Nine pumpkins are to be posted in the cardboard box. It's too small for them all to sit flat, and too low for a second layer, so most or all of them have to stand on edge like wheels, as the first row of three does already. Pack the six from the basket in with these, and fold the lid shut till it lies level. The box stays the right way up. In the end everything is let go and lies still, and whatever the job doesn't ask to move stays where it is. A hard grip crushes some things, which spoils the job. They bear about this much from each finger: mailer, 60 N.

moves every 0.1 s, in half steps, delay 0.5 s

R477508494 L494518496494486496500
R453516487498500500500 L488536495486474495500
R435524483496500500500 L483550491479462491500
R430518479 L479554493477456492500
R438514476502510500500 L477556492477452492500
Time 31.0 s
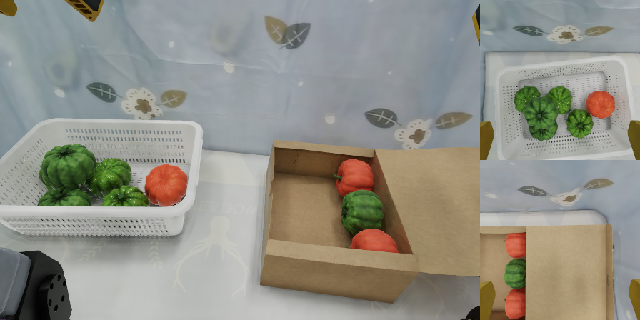C542 R588525328510588547599497485093 L447522348507586550599498490093

R440516478502514500500 L477558492475450492500
R443516482502514500500 L477556490475450492500
R443518482502514498500 L477556490475450492500
R445518484504516498500 L477558488475448492500
R447518484504516498500 L473558484475446492500
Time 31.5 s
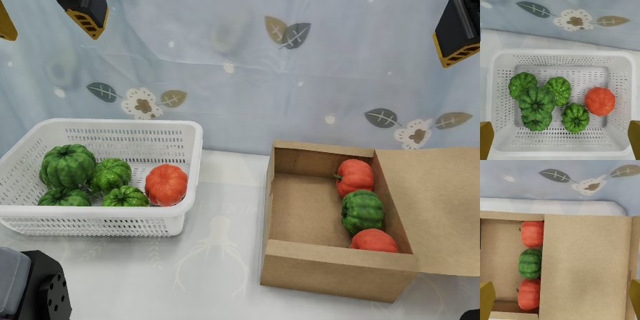C542 R576529326506590543600497491093 L445530346504591542600494505093

R447518484504518500500 L473558484475446492500
R447518484504518500500 L473556484475448492500
R469510490506516500500 L479540489482462495500
R473510494506516500500 L481536489484464495500
R476510496506516498500 L483534489484466495500
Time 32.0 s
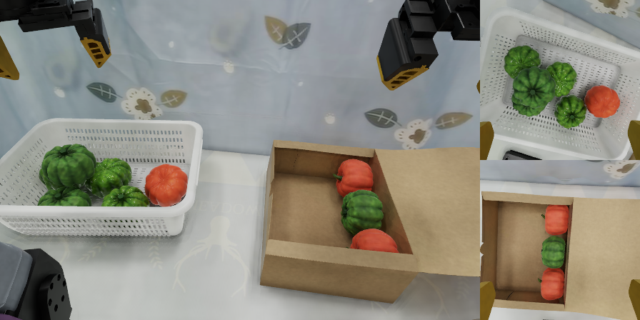C542 R561534322506592539600497492093 L442541344499596528594492533093

R470514494504512498500 L483536487482466495500
R480512497502510498500 L487528487486474497500
R488512501502512498500 L489524487488478497500
R488512501502510496500 L489520487488480497500
R486512499502508496500 L489522487488482497500
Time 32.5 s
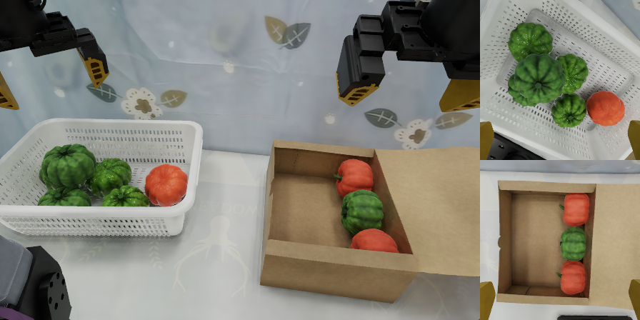C542 R551537318506592538599498489093 L438550343498599516582493556093

R488514501502508496500 L491522487486482497500
R490512501502508496500 L493522486488484497500
R490512501502506496500 L493520486488484497500
R490512501502506496500 L493520486488484497500
R494510502502506494500 L493518486488486497500
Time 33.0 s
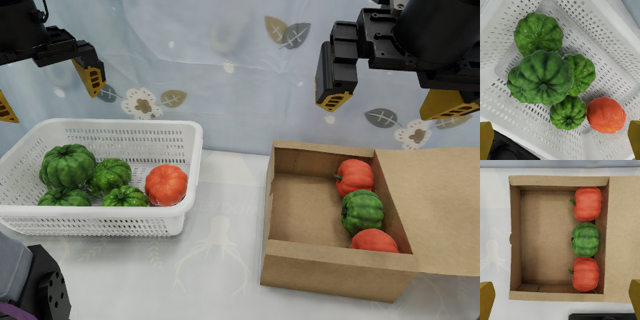C542 R545539317506592538599499488093 L436554342498599510574495567093

R498508504502506494500 L495514486490490497500
R502506504502506494500 L497510486492492499500
R506504504504504496500 L499508486492494499500
R506502504504504496500 L499508488492494499500
R506502504504504496500 L499506488492496499500
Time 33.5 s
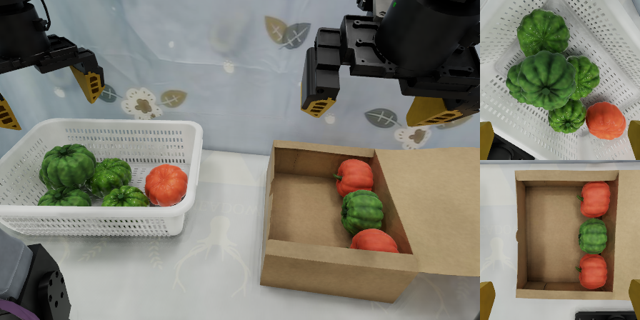C542 R541540316506593537599499487093 L435557342499600507569496572093

R506502502504502496500 L499506488494496498500
R504504502 L499504488494498498500
R504502502 L499502488
L501500492
L501500492
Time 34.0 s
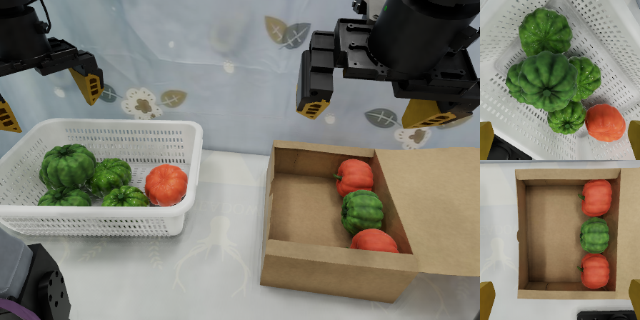C542 R541541316507593537599499486093 L435557341499600506567497574093

L501500492
L502500494
hold
hold
hold
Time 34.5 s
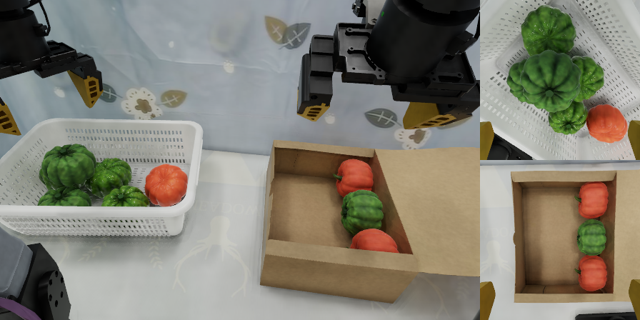C542 R541541316509592538599497485093 L435558341499600504566498575093

hold
R496500498500500506500 L496528496
R490500499499498512500 L493558492
R490502501499498512500 L492552497
R484502499497498516500 L491552515512502503500
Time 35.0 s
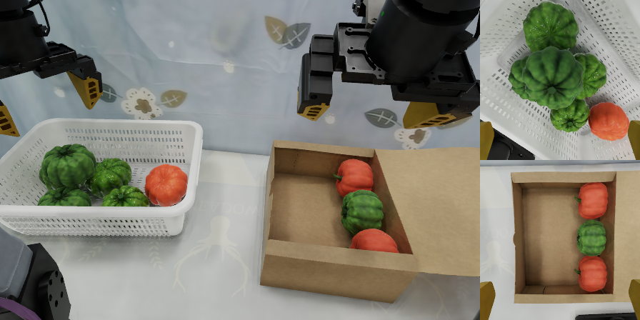C542 R541541316509592538599497485093 L435558340499600503566498575093

R482504501497496518500 L490554529518504505500
R484504501497496516500 L492544529518504505500
R482502501497496518500 L490540531518504505500
R478502502497494520500 L489536537520502505500
R478502502498492522495 L490536531516502505500
R476502502498492524495 L492530529514504503500
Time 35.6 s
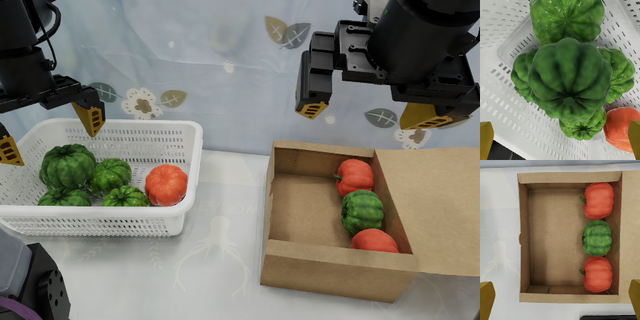C542 R540541316505592539599501485093 L435569335501600495565503576093

R474502504498490526500 L492518531514504503500
R470500504498490526500 L494512529512504503500
R470500504498490526500 L494506525510502503500
R468498504498488526500 L496504522510502503500
R470498504500488526500 L495502520508502503493
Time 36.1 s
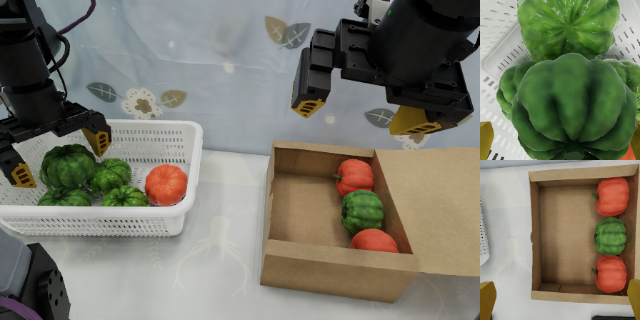C542 R538542316496592539598510485090 L434579334501600497565502576093

R470498504500488526500 L497502518508504501493
R468496504500488528495 L497500518508502501486
R468494504502488528495 L497500516506502502486
R468494506502488528500 L499498510504502502486
R468494504502488528500 L498496506502502502486
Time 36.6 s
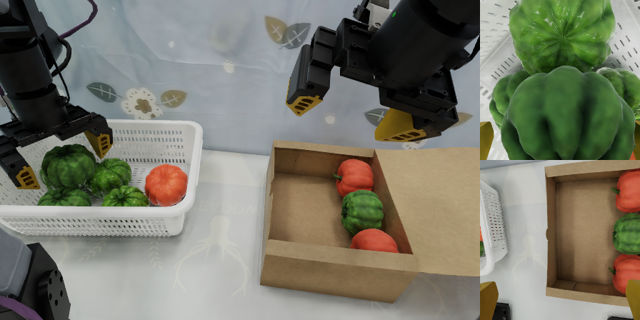C542 R535543317484591538596522486089 L434581336500600499565501576092

R470492506502488526500 L506468504502502496486
R470492506502488524500 L512438503501502492486
R472490506504488524500 L520410501501502488486
R476490506503490520500 L520420497501502488493
R478490504503490520500 L547432481496502476493
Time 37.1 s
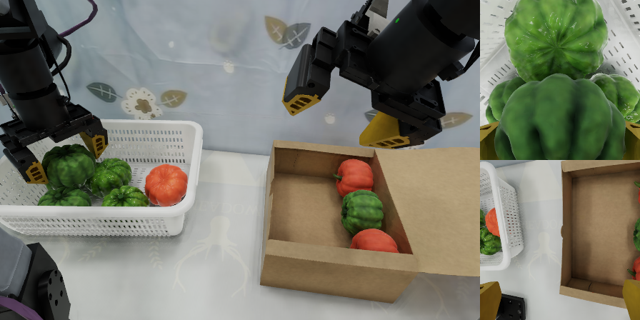C542 R532544317473589537593534487084 L434581337500600502565499576073

R476488506503490520500 L572440469493500464493
R476490506503490520500 L584436470497500460490
R476490506503490520495 L596438473499500462490
R476490506504490522495 L608444472501500464490
R476488506504490522500 L616448472501498464490
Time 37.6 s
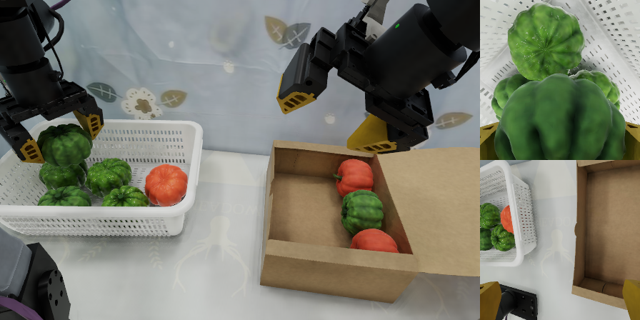C542 R530545317464586536590543488084 L434572340501600504566496575071

R480486505505492520500 L594456473502494470490
R478486504505492520500 L592462469498492470490
R478486504503492520500 L598470465496492470490
R478488506504492522500 L610470462494494468490
R480488507503492520500 L590472467496494472490
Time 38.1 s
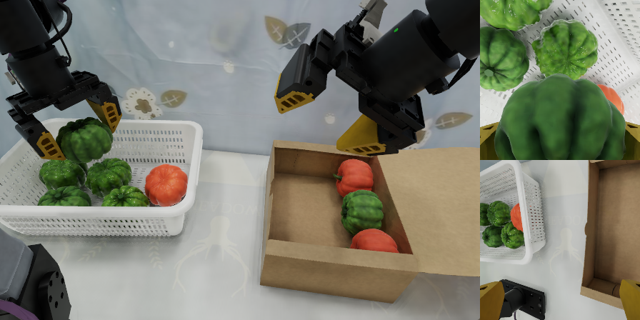C542 R528545317457583535587549490080 L447568337519598501566486574071

R480488505503492520500 L588470474498492472490
R478484506503492520500 L593472477500492470490
R476484506504492522500 L607470476500494468490
R478484506503494520500 L587470482502494472490
R480484503503494520495 L587468486502492470490
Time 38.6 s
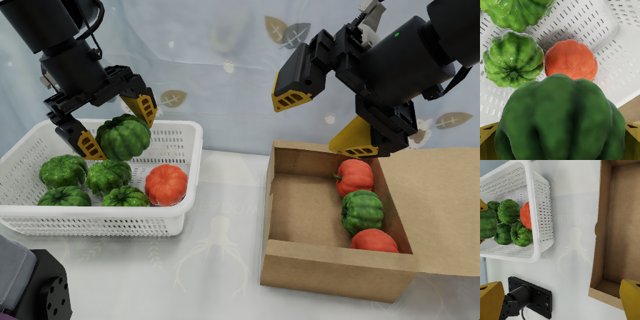C542 R526546317451580535583555491080 L463565334532595501564478574071

R480484503504494522495 L591468485502492468490
R480484505502494522500 L601468481502494466490
R480484505501494520500 L587466484502494470490
R480484505503494520500 L577466488502492472490
R480486505503494520500 L570466491502494474490
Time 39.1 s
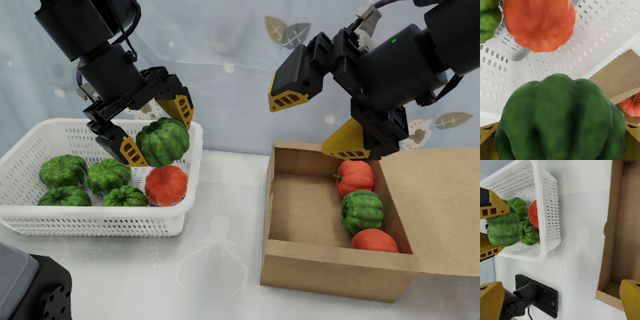C542 R524546318446577534580559493079 L478564331543590499560472574071

R482486503501494518500 L565468489502496474490
R484482505503494518500 L557468490502496476490
R484482505503494516500 L549468490502496478490
R486484505503494514500 L543468489503498480490
R486484503503494514500 L539468489503498482490
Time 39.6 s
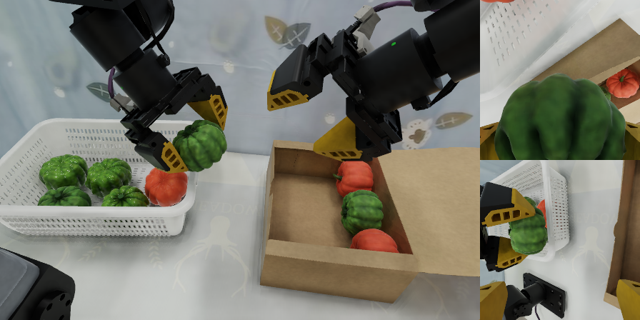C542 R523546318441574534576564493075 L492563328553585500556466576071

R488484503503494514500 L535470487503500482490
R488486503503494514500 L535470487503500482490
R490486503503496512500 L533470488503500482490
R490490501503496508500 L531470488503500484490
R494494498 L525470488503502484490
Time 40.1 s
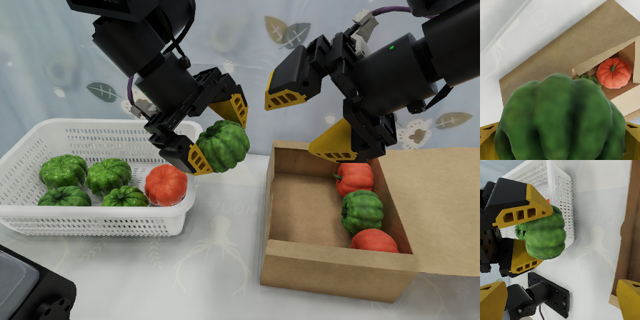C542 R522546318438571533574567494075 L500563328558582501552463577071

L519470489503502486490
L515470489503502486490
L515472489503502488490
L515472489503502488490
L513476489501502490490
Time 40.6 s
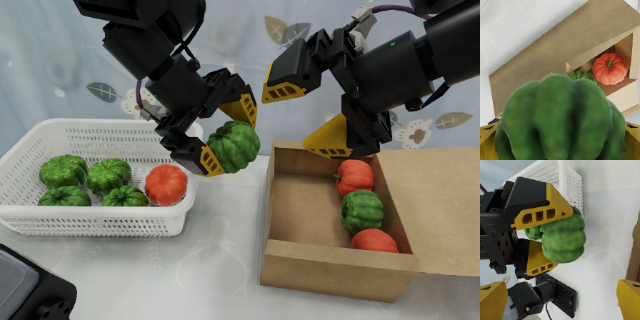C542 R520544319434567533570571496075 L503562327560580501550461577071

L510486493499502492490
L506494498
hold
hold
hold
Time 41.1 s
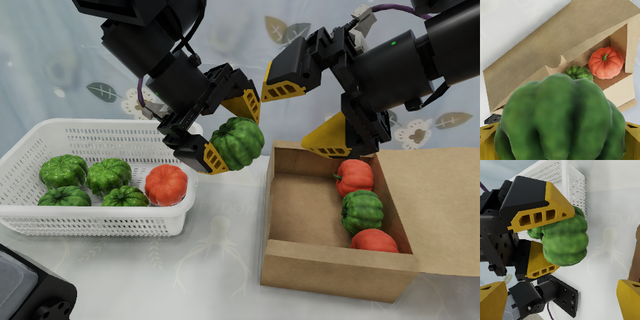C542 R520544318433567533569572497075 L505560327563578502549458577071

hold
R483522511
R463542521
R448558532
R444554536
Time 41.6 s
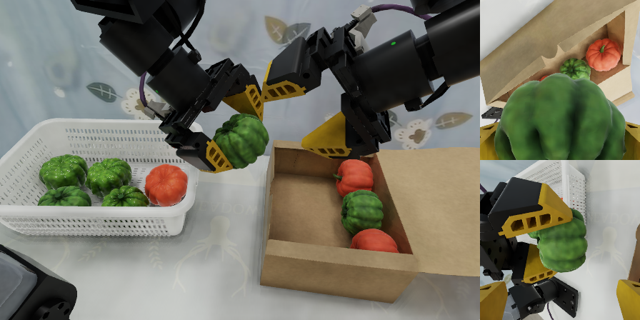C542 R520544318433567532569572497075 L506559326565576501548457577071

R451542540
R464522535506504502500
R474512528506504502500
R485508521
R489508515
R493510511500502498493
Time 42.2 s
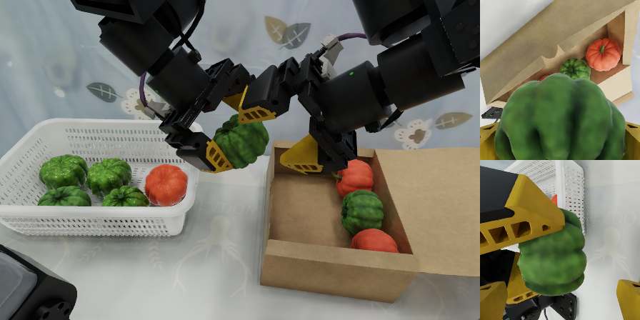C542 R514553320433568530570571495075 L506559326565576501548457577071

R492512507500500496493
R494512504498500496486
R494514504498500496486
R496510504500500496486
R500506502500500496486
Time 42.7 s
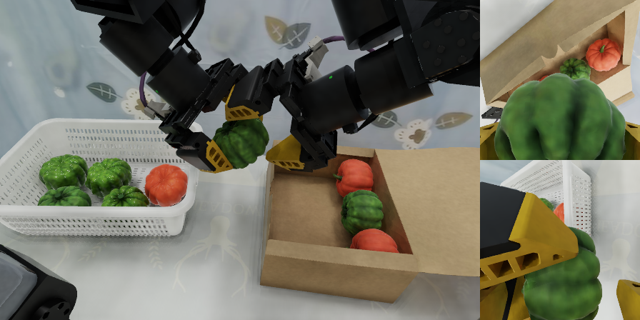C542 R510554323432565533568573496074 L506559326565576501548457577071

R502508502498502496486 L500500500502500500523
R502506502498502496486 L500500500502500500523
R504504500498502498486 L500500500502500500517
R502496496500500500493
R516484495500498496493 L474482502500500504500
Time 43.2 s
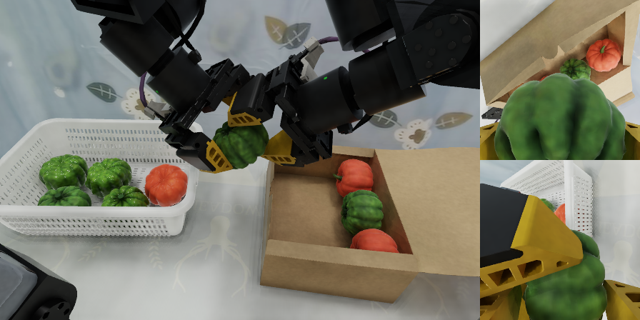C542 R509554324432565533568573497053 L506559326565576501548458577071

R530476494497500492493 L448466504500498506500
R542466495497500488490 L426450503501498508500
R534462500501498492490 L438462498499498508500
R534474506503498486490 L431490489497500518500
R535490508501498480490 L423512487494498527500
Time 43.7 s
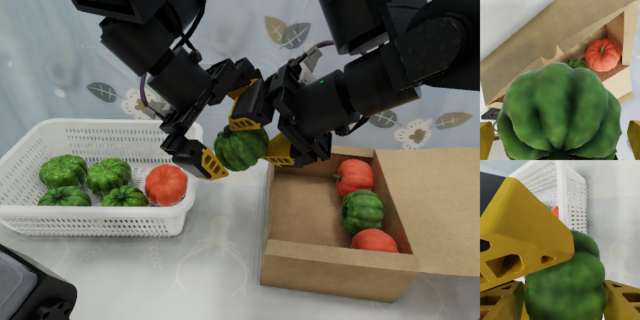C542 R510556325434567533570571495051 L506559326565576502548457577092

R539496513498498474490 L404522499496494534500
R541504519498500470490 L394524506499492540500
R543510519496500468490 L394530508499492542500
R543512517496500468490 L394532506497492542500
R543510519496500468490 L392534508495492544500
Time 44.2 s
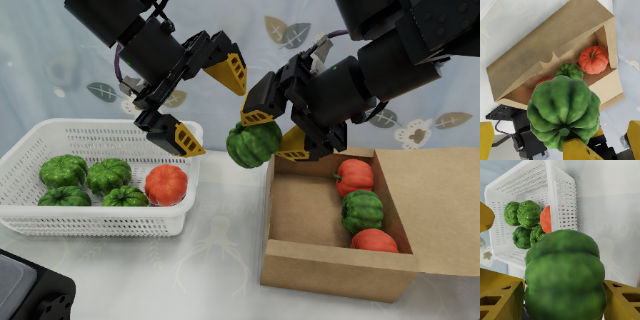C542 R514554324438572531574567493051 L497553329562578505548457576092

R545510519496500468490 L390534508495492544500
R545510519494500468490 L392532508495492544500
R547510519494502468490 L390532506495492544500
R547510519494502468490 L390532506493492545500
R547510517494500468490 L390530506493492545500
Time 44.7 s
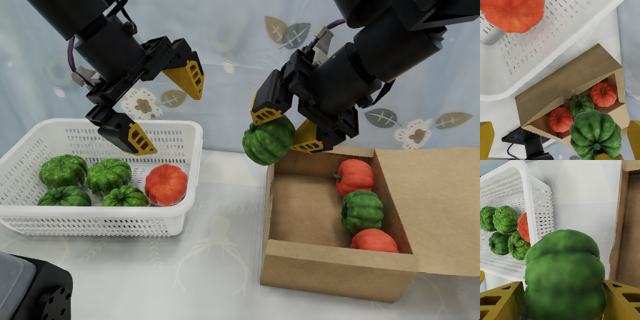C542 R519555328451582530584553491051 L480556333546588512549464579092

R547510517494500468490 L390530506495492544500
R549510517494500466490 L388530510495492546500
R549510515492502467490 L389530512497492544500
R551510514492502467490 L387534514497490544500
R551510514492502467490 L387534512497490544500
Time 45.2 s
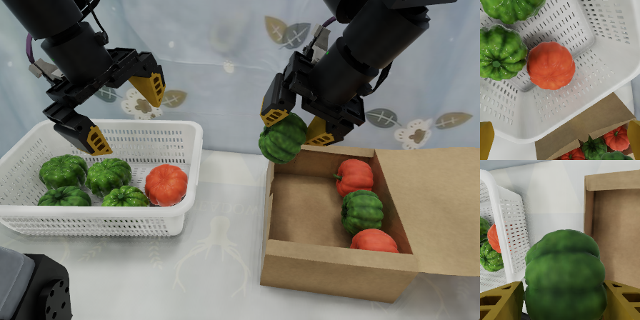C542 R525558332467590528592538488051 L463560337525596516550474582092

R551510512492502469490 L392534508495490544500
R543504509492500474490 L416532502492494535500
R541502507492500476490 L424528499492494533496
R538502505492500478490 L430526497492494529500
R536502503493502480490 L433526495492494527500
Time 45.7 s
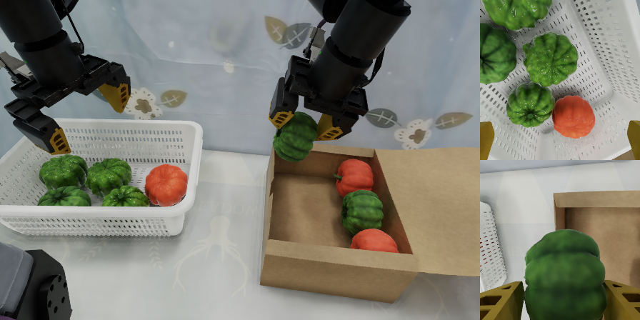C542 R530560336483595525597521487051 L446563340503598518549483586092

R534504502493502482490 L437524492492494525500
R532500500493502484490 L445524490492494523500
R530500500493500486490 L451522489491496521500
R528498500493500486490 L455520489491496519500
R528500500493500486490 L455520487491496517500
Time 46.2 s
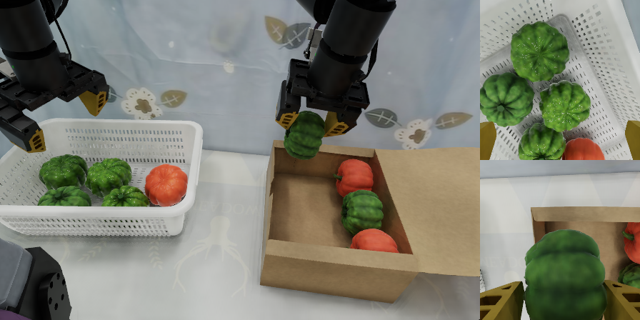C542 R534561340495597524599509486051 L434566343486597519547490587089

R528500500493500486490 L455520487491494517500
R526500498493500488490 L457520485489494515500
R524498498493500490490 L465520484489496513500
R522496496493500492490 L471518482489496511500
R522496496493500492490 L475516482489496511500
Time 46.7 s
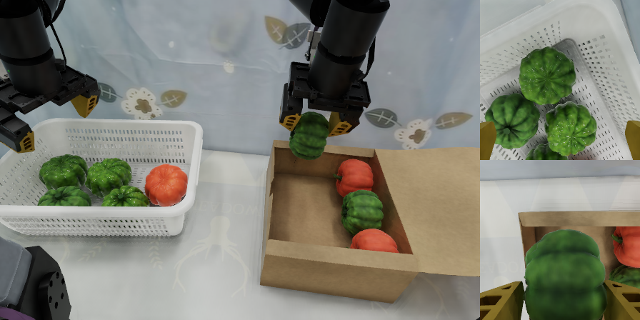C542 R536562341500597523599503485051 L429567345478596520547492588089

R522496494493500492490 L474516480489496511500
R522496494493500492490 L476516480489496509500
R518498495496500494490 L476516480489496509500
R512500495 L481514483490498507500
R506500496 L487508489494498506500
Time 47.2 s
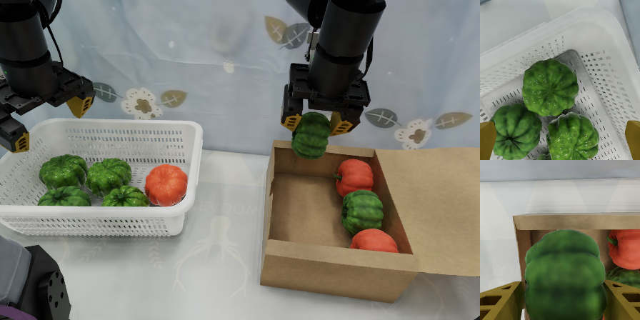C542 R537563341503597523599501485051 L427568346475595520546493589089

L494502494
hold
hold
hold
hold
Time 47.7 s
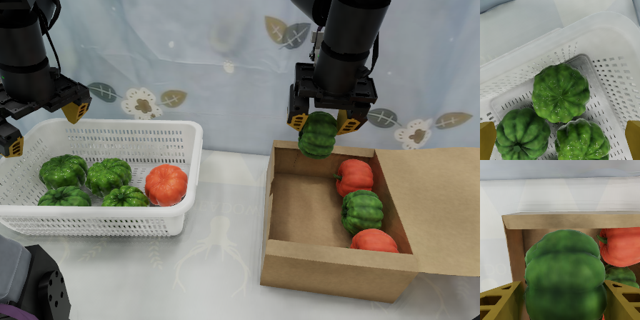C542 R540562341506598521599497485051 L424569344472595516545498589089

R504530502 L500522502
R508560501 L498544504
R512588497 L496562506
R506570502 L495544512
R497560512508500503490 L493550517
R491562519510500505490 L493560519506500500500
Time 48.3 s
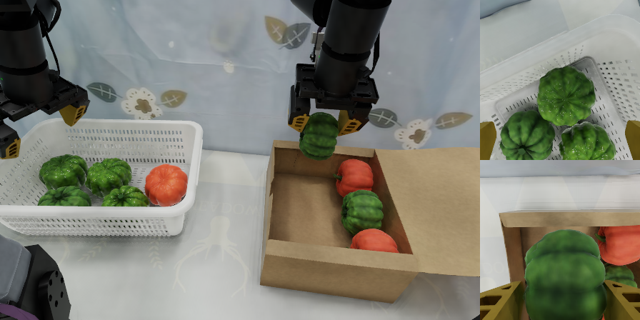C542 R540562340506598520599497485051 L423570343470594515545500590089

R495562514508500503490 L497558512
R505560512504500504490 L497558512
R513550517506500504490 L497548516508500499500
R519540515506500504490 L497542514508500499500
R519532511506498504490 L499536512
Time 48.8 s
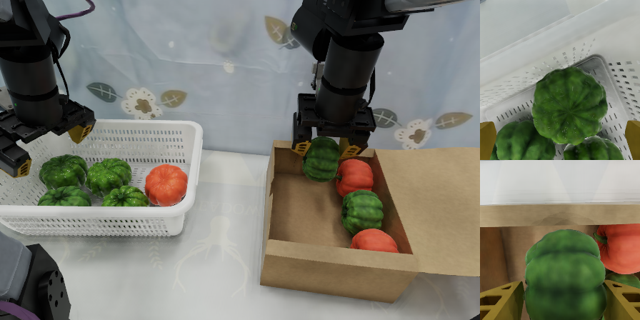C542 R542574338508598517599495485051 L423580343471595514545501590089

R511524507504496504490 L497518514
R504520504504496504490 L499510514
R498516500502498504514 L499506512
R494516498502498504508 L499506510
R492512499 L501504508502500498493
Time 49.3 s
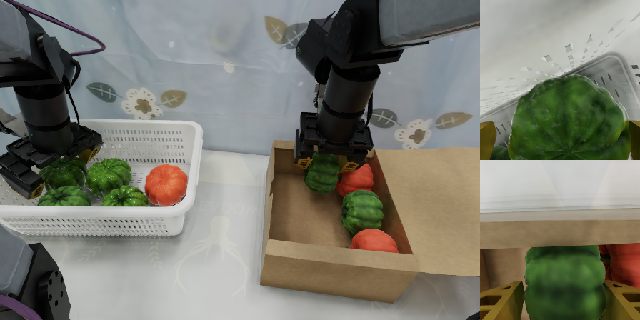C542 R546582340508598518598495483051 L423592342471595513545502590089

R492512499 L500504506502500498493
R492492499 L500502504502500498486
R492474497 L500502504500500498486
R492444499 L502500502500502498486
R490418499 L502500502500502498486
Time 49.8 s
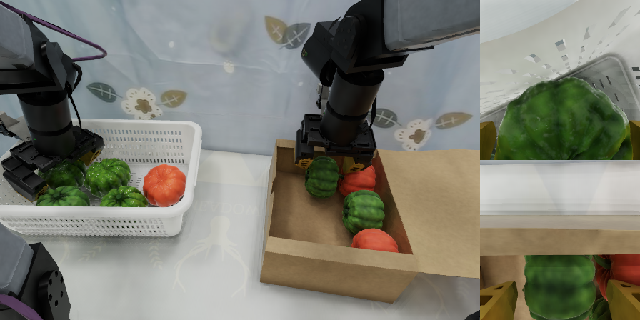C542 R547583341508598519599495484059 L423593343470594515545500590088

R492400495 L502498502500500498486
R495426484 L502498502500500498486
R488444469501498512500 L506470502500500496493
R479460455500496522500 L508440499500500494493
R466460452502496532500 L512410501501500492493
